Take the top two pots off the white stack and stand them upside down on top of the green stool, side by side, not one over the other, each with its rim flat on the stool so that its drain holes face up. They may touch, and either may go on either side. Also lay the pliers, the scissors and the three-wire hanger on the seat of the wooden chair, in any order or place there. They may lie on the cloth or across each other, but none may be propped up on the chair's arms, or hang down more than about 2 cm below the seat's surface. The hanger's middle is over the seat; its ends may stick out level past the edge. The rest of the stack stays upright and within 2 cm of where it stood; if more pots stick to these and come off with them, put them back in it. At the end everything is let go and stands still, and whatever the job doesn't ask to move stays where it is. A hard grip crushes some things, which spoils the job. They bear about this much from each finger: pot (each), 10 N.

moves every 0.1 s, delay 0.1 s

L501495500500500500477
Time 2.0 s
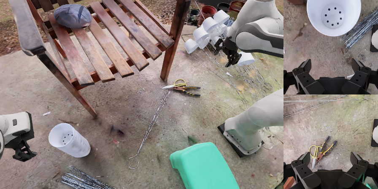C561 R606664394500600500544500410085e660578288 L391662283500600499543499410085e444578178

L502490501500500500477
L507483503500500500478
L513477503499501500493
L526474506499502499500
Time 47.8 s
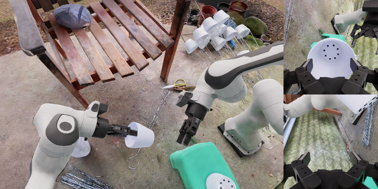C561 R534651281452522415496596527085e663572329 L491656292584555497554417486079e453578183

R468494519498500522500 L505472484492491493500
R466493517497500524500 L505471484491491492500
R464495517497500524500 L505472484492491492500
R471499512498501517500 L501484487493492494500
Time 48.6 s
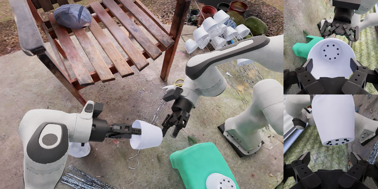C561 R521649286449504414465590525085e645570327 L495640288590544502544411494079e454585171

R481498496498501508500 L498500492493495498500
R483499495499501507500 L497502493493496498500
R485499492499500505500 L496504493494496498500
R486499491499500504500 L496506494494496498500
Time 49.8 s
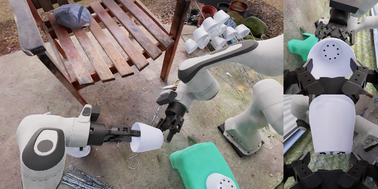C561 R516648282450501414460588524085e638570326 L495639285591541503541409501079e452586168

R492501499
R493501499
R494501499
R495501499
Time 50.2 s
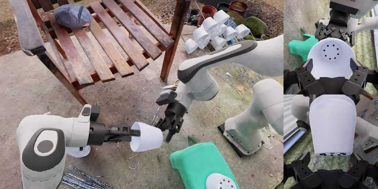C561 R515648281448500414458588525085e637570326 L495639286591541504541409501079e452586168

R497501500
hold
R500499502
R501498502
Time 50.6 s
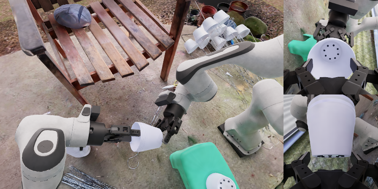C561 R514649281448500414458587525085e636570325 L495639286591541504541409501079e452586168

R501498502
R501498501
R502498500
R502498499
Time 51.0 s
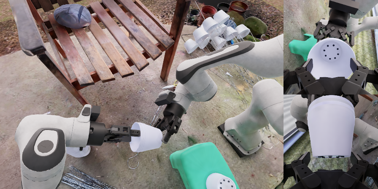C561 R514648281448500415458587525085e636570325 L495639286591542503542409501079e452586168

R502498499
R502498500
R502498500
R502498500
R502498500
R502498500
R502498500
R502499500
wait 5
R501501499
R500501498
R498501494
R496501491499499500500
R495501491
R493502490
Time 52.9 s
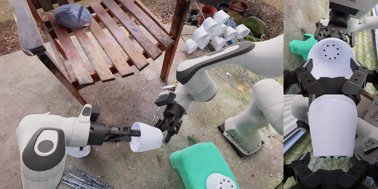C561 R514648280449499414457587524085e636570325 L495639286591542503542409501079e452586168

R490503490
R489504490
R488505490501500500500
R488506491
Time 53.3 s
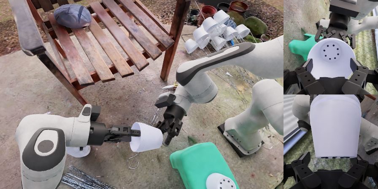C561 R514647278449498414457587523085e636570325 L495639286591542503542409501079e452586168

R487506493
R487506494
R487506495
R487506496
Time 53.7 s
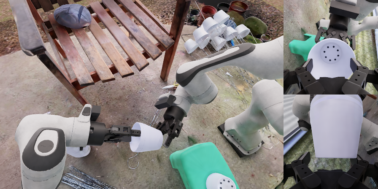C561 R514647277450498414457588523085e636570325 L495639286591542503542409501079e452586168

R487506496
R488506497
R491506498
R494505499
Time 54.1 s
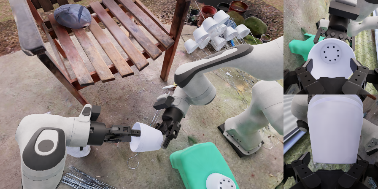C561 R511648276449498414457587524085e634570324 L495640286591542503542409502079e452586168

R498503501
hold
R502498502
R502498502
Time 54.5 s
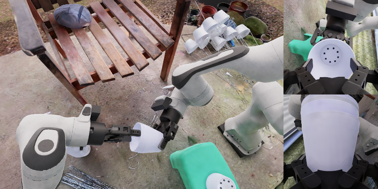C561 R510649276449499414457587524085e632571324 L495639286591542503542409501079e452586168

R502498502
R502497502
R503497501
R503497501
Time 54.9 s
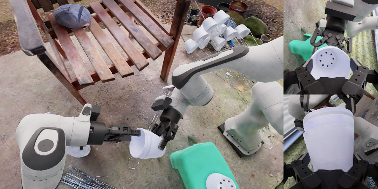C561 R510649276449499414458587524085e632571324 L495639286591542503542409501079e452586168

R503497501
R503497501
R503497501
R503498501
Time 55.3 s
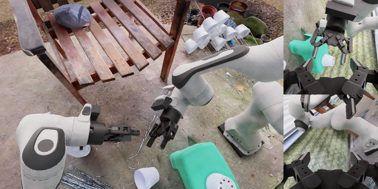C561 R510649276449499414457587524085e632570324 L495639286591542503542409501079e452586168

R503499500
R503501500
R503502500
R503502500
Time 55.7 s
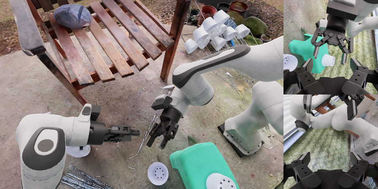C561 R510648276449499414457587524085e632570324 L495639286591542503542409501079e452586168

hold
hold
hold
hold
